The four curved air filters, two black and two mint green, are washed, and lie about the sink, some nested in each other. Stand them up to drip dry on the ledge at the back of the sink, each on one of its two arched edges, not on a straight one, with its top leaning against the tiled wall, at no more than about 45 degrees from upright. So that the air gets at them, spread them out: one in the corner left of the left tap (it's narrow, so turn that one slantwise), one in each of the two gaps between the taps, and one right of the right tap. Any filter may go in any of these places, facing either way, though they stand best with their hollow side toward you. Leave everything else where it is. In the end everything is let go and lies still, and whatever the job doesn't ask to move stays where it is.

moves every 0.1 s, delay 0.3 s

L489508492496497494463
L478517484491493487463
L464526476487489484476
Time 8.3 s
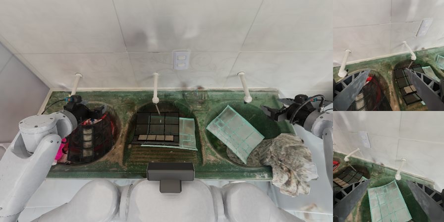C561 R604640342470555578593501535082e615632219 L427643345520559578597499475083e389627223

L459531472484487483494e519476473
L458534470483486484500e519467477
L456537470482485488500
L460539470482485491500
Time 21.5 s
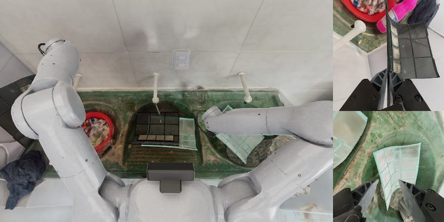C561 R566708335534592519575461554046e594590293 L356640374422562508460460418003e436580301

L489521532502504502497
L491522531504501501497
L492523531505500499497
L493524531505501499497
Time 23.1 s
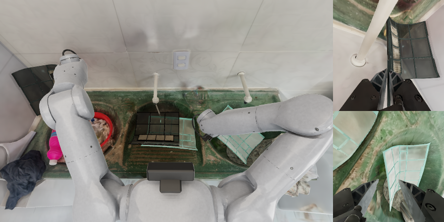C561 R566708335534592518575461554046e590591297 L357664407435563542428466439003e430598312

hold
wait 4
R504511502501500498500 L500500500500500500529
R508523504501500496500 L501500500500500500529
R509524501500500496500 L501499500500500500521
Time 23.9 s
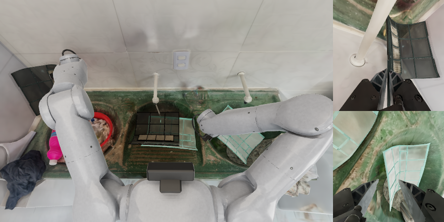C561 R566708335534592518575461554046e590591298 L356664407434563542429466439003e430598312

R507519500
R505515500 L507495496
R505514500 L513489492
R505513500 L519482490
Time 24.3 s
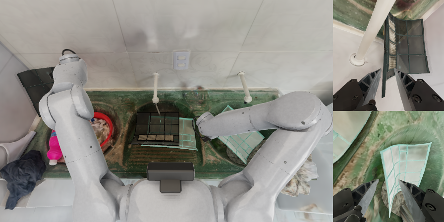C561 R569715337538590521573457553046e588595302 L356663407434562542429466439031e431596312

R506513501 L522479488
R504509500499500500460 L521480489
R502505498499500500460e496501503 L518483490
R500502498499500500468e496499502 L510491494
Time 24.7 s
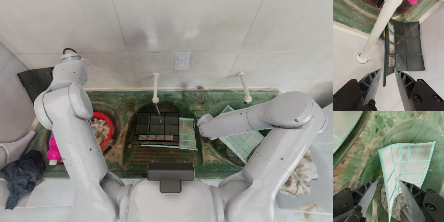C561 R571720338538590521573457554046e588598305 L363658402434563542429466439031e434590308

R501501500500500499488 L504497498
R500501500500500500488
R500501499500500500488
hold
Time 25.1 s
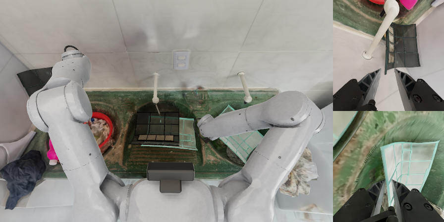C561 R571721338538590520572457554013e587598305 L367653400434562542429466439031e436584305

hold
R499495499501500498490
R498489498503500496490
R495485497504499495490
R494485496503499495490
R493479496504499493491
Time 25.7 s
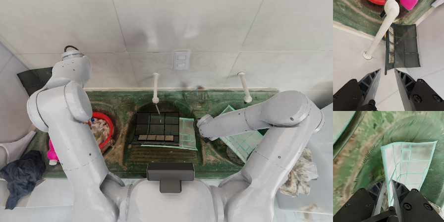C561 R572719338541588522572454552011e586597306 L367653400434563542429466439031e436584305

R493473496506498490493
R500472495502498488495
R510472496498500487500
R517473498496501487500
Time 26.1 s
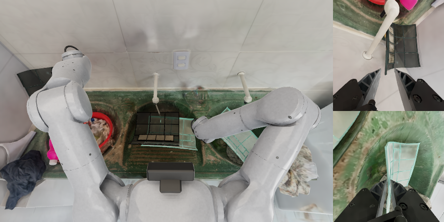C561 R570711336550582527566443549005e580593306 L367653400434563542429466439031e436584305

R520474499495501488496e480481493
R523475499494502487496e479482493
R524474499494503486496
R525472499495502486495
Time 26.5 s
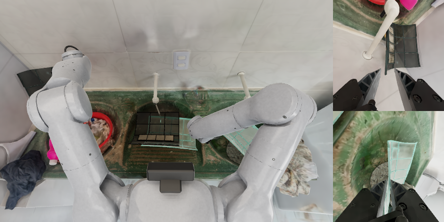C561 R575702333563575521557437553005e573587305 L367653400434563542429466439031e436584305

R527471498495502486496
R530469498495502485495e471484491
R532468498495502484495e465485491
R537464498496501482495
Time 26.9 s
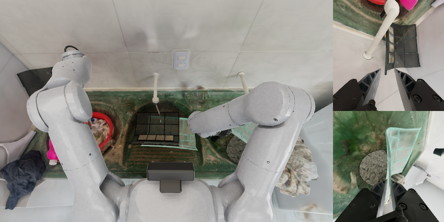C561 R585692331576563512547433557006e565582303 L367653400434563542429466439031e436584305

R540462497497500482492
R544459497499499482488e478488488
R548458496501499483483e478488486
R500500500500500500480
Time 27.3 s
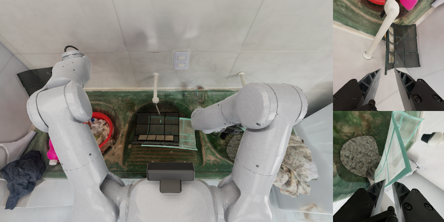C561 R596680332587548508534427559018e556577299 L367653400434563542429466439031e436584305

R500500500500500500476
R502495500500499498479
R506490500501500497500
R500498499
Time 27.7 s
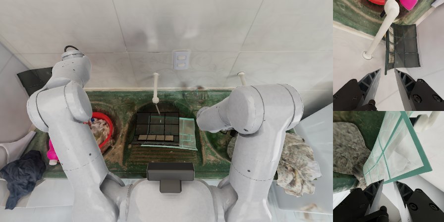C561 R601674332591541510528425560000e551574297 L367653400434563542429466439031e436584305

hold
hold
hold
R496513504504500503540
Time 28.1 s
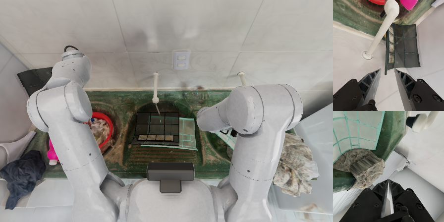C561 R603672332591539510526423559000e550574297 L367653400434563542429466439031e436584305

R492528508508500506540
R488540511509499510536
R485545511509499514515e502516517
R480546509509500521500e514509509
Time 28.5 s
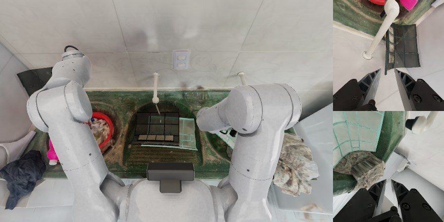C561 R601677334590542513529421554030e551576298 L367653400434563542429466439031e436584305

R478542509508499524500
R473534505505498530500
R470527500502498534500
R468513500500498535500
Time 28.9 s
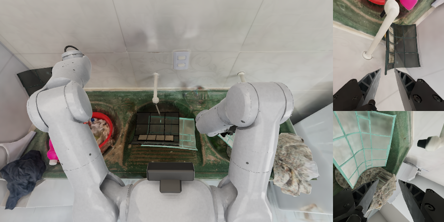C561 R593694340576562522549424543045e558579301 L367653400434563542429466439031e436584305

R468504499498497535500
R465504502499492525500
R462508504502487515500
R468521501506488505500
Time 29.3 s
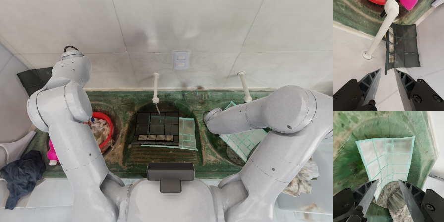C561 R580702340537590525575455548045e576578294 L367653400434563542429466439031e436584305

R477532498509492499500
R488525492504495498500
R495512491498498499500
R499502498
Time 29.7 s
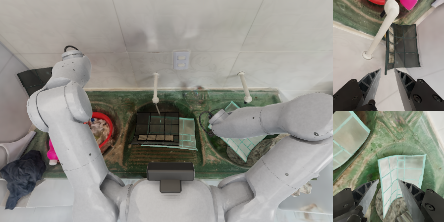C561 R568708344523589540572457554045e583580292 L367653400434563542429466439031e436584305

hold
hold
hold
hold
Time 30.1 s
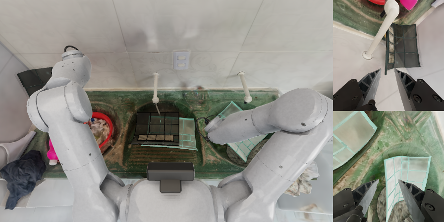C561 R567711341523589538571457556045e582583297 L367653400434563542429466439031e436584305

R500502502500499499488
R500504502500499498488
R499505502500500498493
R498505501500500498500
R499505501500499497500
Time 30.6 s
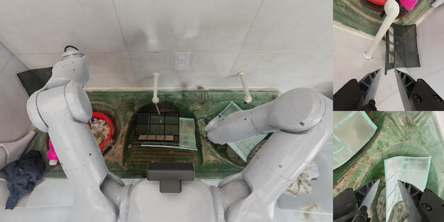C561 R567711342524589539570456557034e581584298 L367653400434563542429466439031e436584305

R499505501499499497500
R499505501499500497500
R499504501
R499505501500499498500
